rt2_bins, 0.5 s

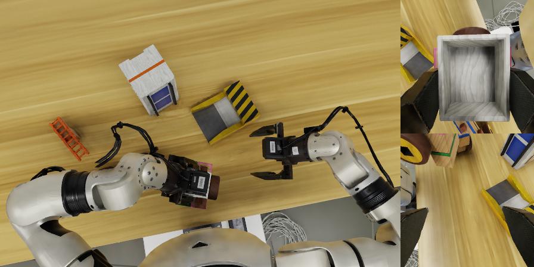R 202 -146 172, 14 71 -69, 98 -18 1, 79. L 162 -5 209, -16 -46 -87, -94 35 -1, 52. Camera 126 -11 894, 19 -4 -98, -18 -98 0

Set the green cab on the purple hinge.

0 128 128 128 128 128 128 0 146 172 154 128 127 179 221
